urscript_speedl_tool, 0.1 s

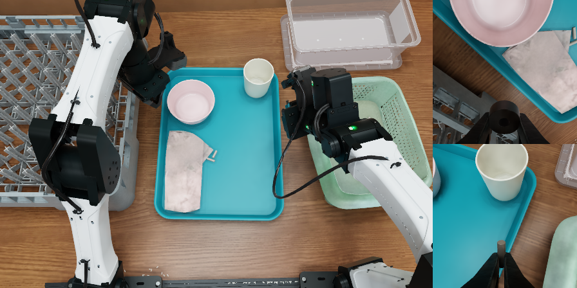R 150 719 361, -27 75 60, 93 3 37, 5. L -147 710 380, 11 99 -13, 71 -17 -68, 21. Camera 868, -1 93 36, 100 1 0

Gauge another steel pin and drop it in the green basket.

speedl(in_tool([-0.048, 0.272, -0.071, -0.51, -0.42, 0.39]), a=5) # right
rq_move(255) # right
speedl(in_tool([0.000, 0.000, 0.000, 0.00, 0.00, 0.00]), a=5) # left
rq_move(255) # left
